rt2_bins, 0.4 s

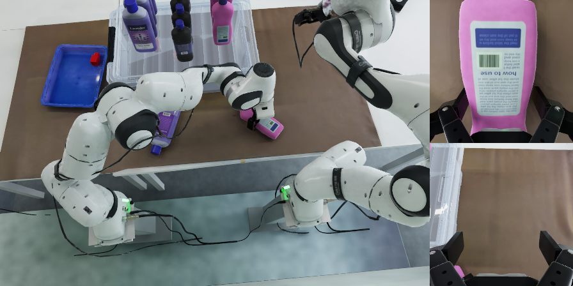R 479 -405 377, 50 4 -87, 3 -100 -2, 88. L 291 -253 10, -10 -8 -99, -73 69 1, 87. Camera -195 -29 1110, 35 -2 -94, -9 -100 -1

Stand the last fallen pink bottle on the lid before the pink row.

0 128 128 128 128 128 128 0 128 128 129 128 128 128 0
